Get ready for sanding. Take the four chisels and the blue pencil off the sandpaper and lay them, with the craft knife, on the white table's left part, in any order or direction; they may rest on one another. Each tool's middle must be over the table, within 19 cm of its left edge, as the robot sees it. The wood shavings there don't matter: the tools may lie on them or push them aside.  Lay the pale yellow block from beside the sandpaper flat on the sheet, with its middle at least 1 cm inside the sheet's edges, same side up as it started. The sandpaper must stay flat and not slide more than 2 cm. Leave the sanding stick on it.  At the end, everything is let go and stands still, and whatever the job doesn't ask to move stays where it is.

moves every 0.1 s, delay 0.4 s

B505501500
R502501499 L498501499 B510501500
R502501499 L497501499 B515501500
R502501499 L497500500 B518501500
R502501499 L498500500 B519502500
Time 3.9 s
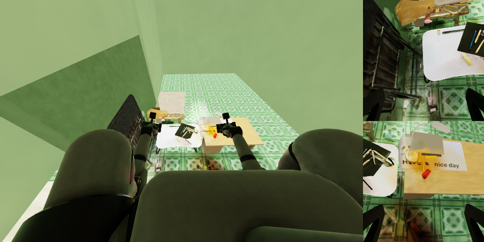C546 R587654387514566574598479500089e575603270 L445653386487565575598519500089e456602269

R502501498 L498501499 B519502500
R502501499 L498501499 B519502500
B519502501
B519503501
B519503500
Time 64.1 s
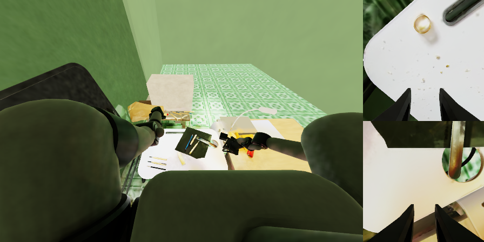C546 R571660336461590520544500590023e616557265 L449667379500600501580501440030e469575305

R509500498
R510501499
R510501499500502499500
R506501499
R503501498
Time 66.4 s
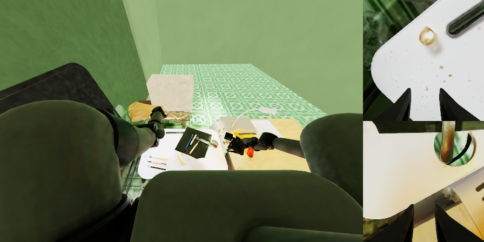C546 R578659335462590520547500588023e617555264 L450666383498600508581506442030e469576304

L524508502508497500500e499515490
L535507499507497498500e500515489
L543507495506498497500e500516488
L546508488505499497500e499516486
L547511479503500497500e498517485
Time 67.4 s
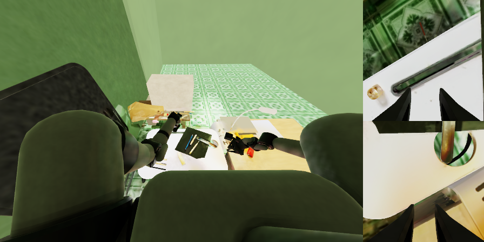C546 R578659335462590520547500588023e617555264 L485669385502593536585517450030e469589294

L540508455494504497500e500510487
L536506457494504497500e500509488
L530504462495504498500e500508490
L523503467496504498500e500507491
L516503475496503499500e499505494
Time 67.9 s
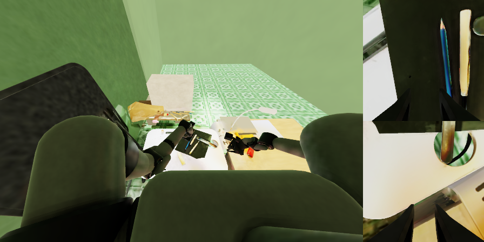C546 R578659335462590520547500588023e617555264 L511672365511595530583508445030e470595287

L508503485e500503497
L503502494e500502499
L501502497
L501502497
L501502497
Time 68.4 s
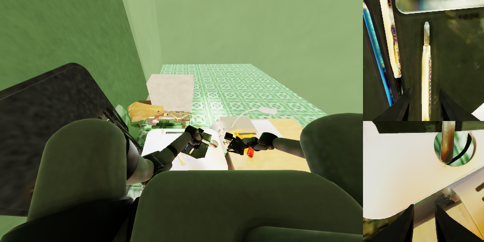C546 R578659335462590520547500588023e617555264 L524673350516596522580501440030e470598283

L502502497
L501501498
hold
hold
hold
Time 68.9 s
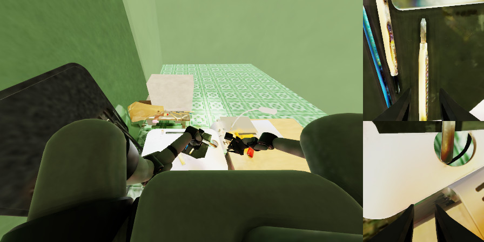C546 R578659335462590520547500588023e617555264 L524673349515596522580501440030e470598282

hold
L499504501
L498507502
L497507502
L497508502e503505495
L499507503e505506494
L500507500
L501506501
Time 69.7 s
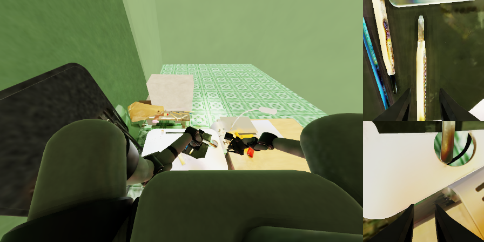C546 R578659335462590520547500588023e617555264 L524675348515597521580500440030e470598282

L498507504
L497506503
L498504504
L498504505e504505495
L498505505e505505495
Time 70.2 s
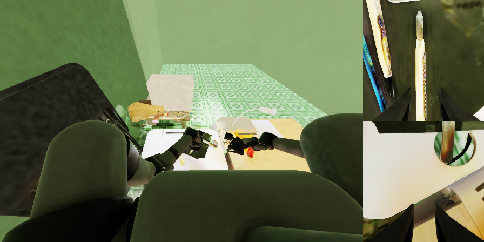C546 R578659335462590520547500588023e617555264 L524678348515597521579500439030e471599281

L499507501
L501505501
L498506502
L497506503
L498506503
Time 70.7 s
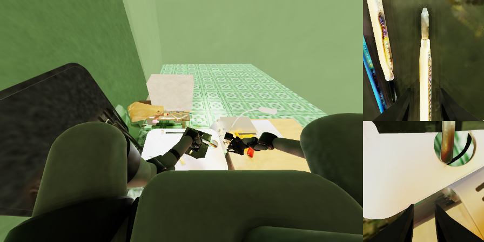C546 R578659335462590520547500588023e617555264 L523680348515597521580501439030e473600280

L498506503
L500500500
L500500500
hold
L498502501
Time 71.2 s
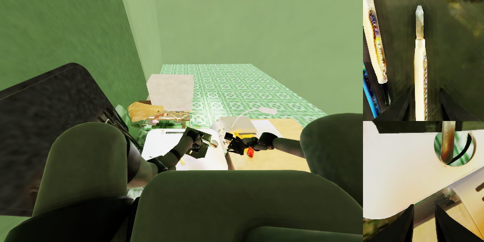C546 R578659335462590520547500588023e617555264 L524681348515597521579501439030e474600280

L498501501
L497501501
L498501501500500501470
L499500501500500500470
L499500502500500500484
L499500501500500500490
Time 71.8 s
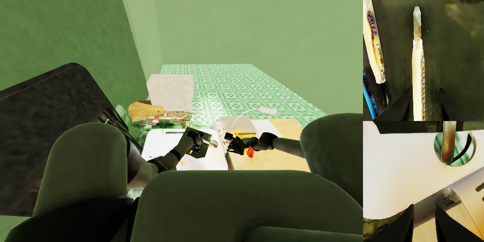C546 R578659335462590520547500588023e617555264 L525681348515597521580500439030e474600280

L499494501500500500490
L499488501500500500490
L501481502
L500479500
L500487499
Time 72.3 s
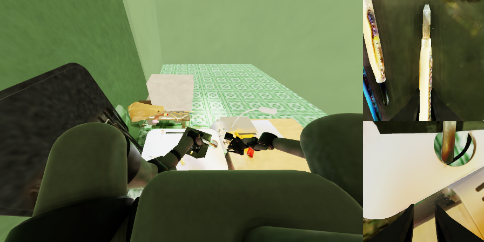C546 R578659335462590520547500588023e617555264 L524680348515597521580501439011e474600280

L500498499e502503496
L500503497
L501504496
hold
hold
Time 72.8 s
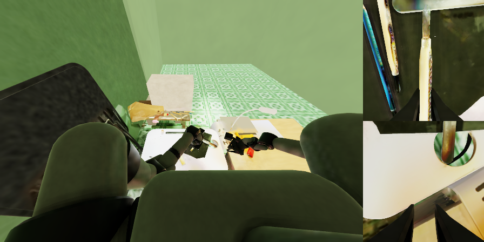C546 R578659335462590520547500588023e617555264 L524672349515596522580501440011e472600279

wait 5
L486497504
L471494507
L474497505
L472501505
L471501506
L466499509
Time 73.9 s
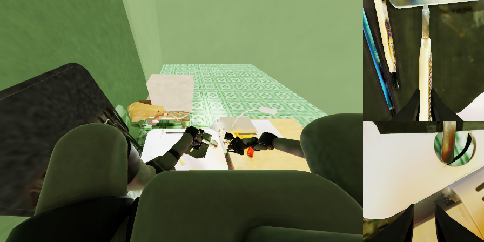C546 R578659335462590520547500588023e617555264 L523672349517596521579500439011e471601278

L461500511
L464500509
L465501510
L464501510
L464501509
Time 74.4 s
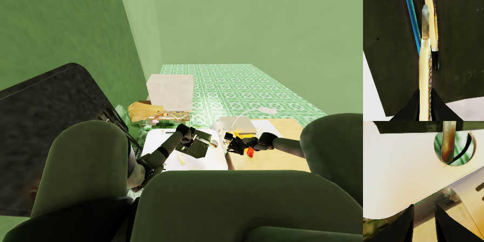C546 R578659335462590520547500588023e617555264 L507671351515597520580500439011e460599279

L464501509e476486504
L463500509e477485504
L461500510
L464503507
L463505507
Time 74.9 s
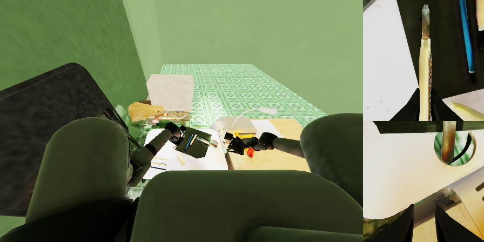C546 R578659335462590520547500588023e617555264 L490671356516596521579500439011e449594280

L464505509
L466505509
L478503506
L486507504
L489512504
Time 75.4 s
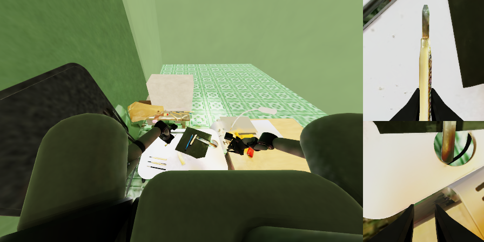C546 R578659335462590520547500588023e617555264 L475672359516597520579499439011e441589281

L488514503500499500490
L493511503
L495507504
L497507502
L499507502
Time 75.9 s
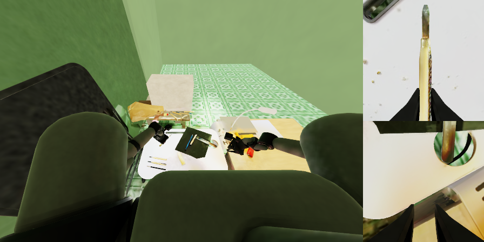C546 R578659335462590520547500588023e617555264 L465676361515597520579500439011e439586282

L500507502
L499508502
L498508501
L499505501500500500514
L500502502501500500514
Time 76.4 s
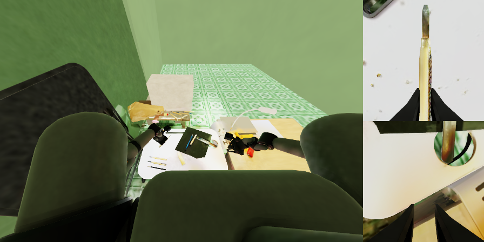C546 R578659335462590520547500588023e617555264 L464680362516597520580500439011e441587282

L499502501500500500512
L499501501
L499501501
L499501501
L499501501
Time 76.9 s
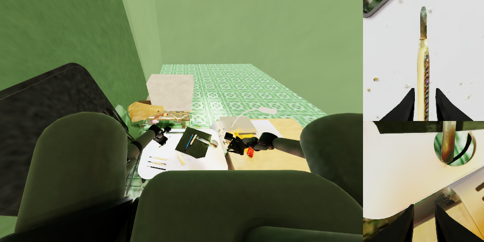C546 R578659335462590520547500588023e617555264 L464682362516597521579500439023e442587283

L498501501
hold
hold
hold
hold
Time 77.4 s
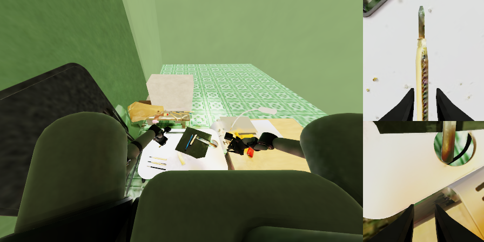C546 R578659335462590520547500588023e617555264 L464682362516597520579500439023e442587283

hold
L501490499
L502478499
L517471495501498500508
L527474489500495501508
L537488484499495499505
L540501482498496499500
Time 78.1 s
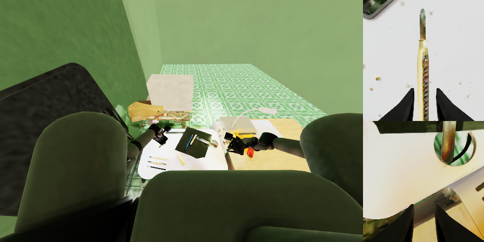C546 R578659335462590520547500588023e617555264 L465679363516596521580500439023e442588282

L536505484498496499500
L537504485498496499500
L538502487499496499500
L538502487499497498500
L538503486499497498500
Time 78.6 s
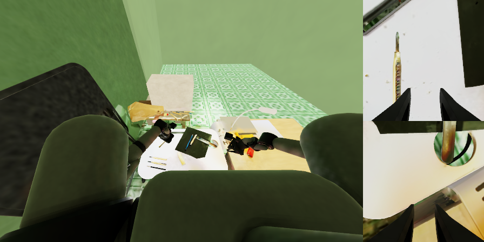C546 R578659335462590520547500588023e617555264 L477669359513597523584502445031e443591279

L536503486499496499500
L536503487499496499500
L530506489499497500500
L522508491
L517509491499498500500
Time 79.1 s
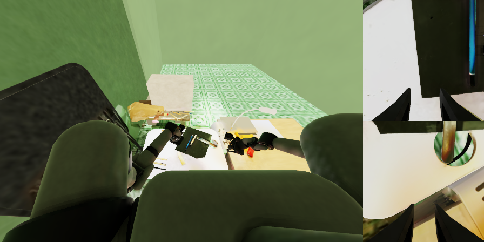C546 R578659335462590520547500588023e617555264 L494669354512597523587501451031e455599277

L513509491
L511508492
L506508496e512506494
L504509497499499500500e511506494
L506511494
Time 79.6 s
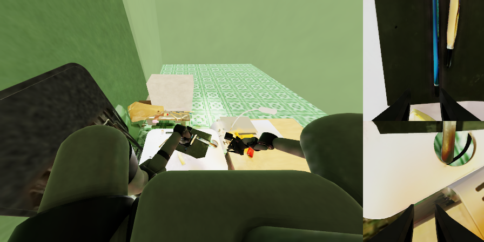C546 R578659335462590520547500588023e617555264 L507671350511597523589500455031e466603274

L503510496
L502510496
L502508497
L502506497
L501504497
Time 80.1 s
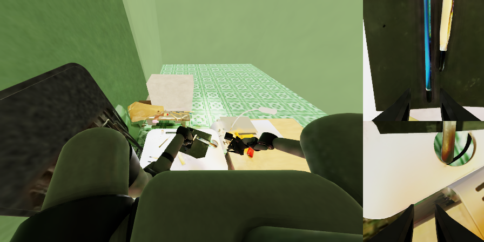C546 R578659335462590520547500588023e617555264 L508674350511597523590501456031e469604273

L501503497
L501503497
L501502497
L501502497
L500502498
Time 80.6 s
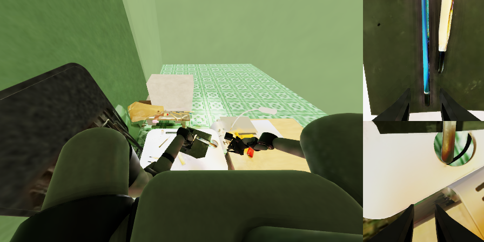C546 R578659335462590520547500588023e617555264 L509676350511597522590500456031e470604273

L500502499
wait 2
L500504500
L500507500
L500508500500499500500
L500508500
L500508501
L499509500500499501500e508504497
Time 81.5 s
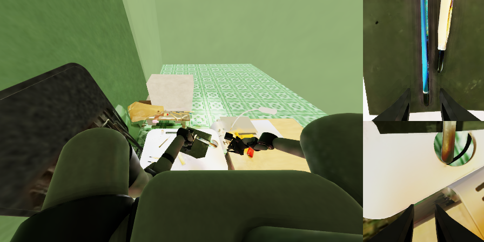C546 R578659335462590520547500588023e617555264 L509677349511597522590500456031e470605273

L499508500e509504496
L503506499
L503506499
L500506500
L499506500
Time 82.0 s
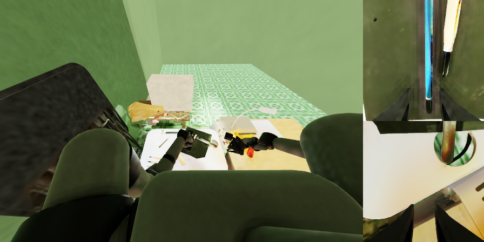C546 R578659335462590520547500588023e617555264 L508680350509597523590501457031e472605272

L500500500
hold
hold
L500502499
L500502499500500500469
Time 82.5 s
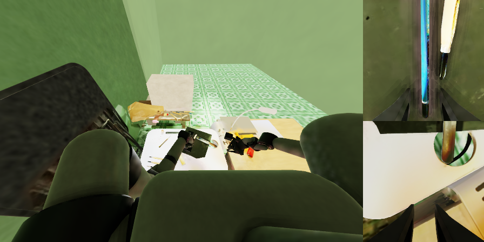C546 R578659335462590520547500588023e617555264 L509681349510597523591501458031e473605272

L500501499500500500469
L499501499500500500483
L500501500500500500495
L500494500500500500495
L500488500500500500495
L501481502
L500479500
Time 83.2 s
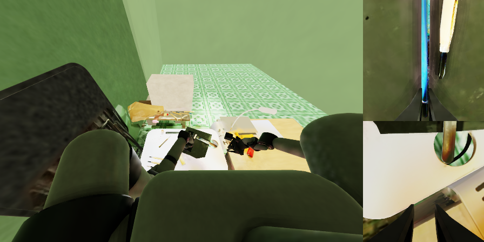C546 R578659335462590520547500588023e617555264 L509681349510597523591500458006e473605272

L501487499
L502497499
L502502497
L502502497
L502502497
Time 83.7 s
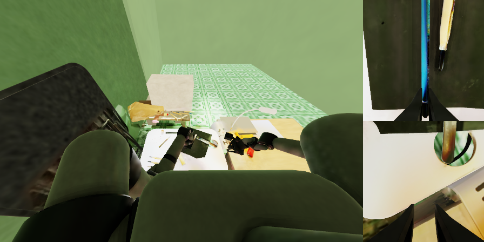C546 R578659335462590520547500588023e617555264 L509673350510597523591500459006e473606271

L502502498
L501502499
hold
hold
hold
hold
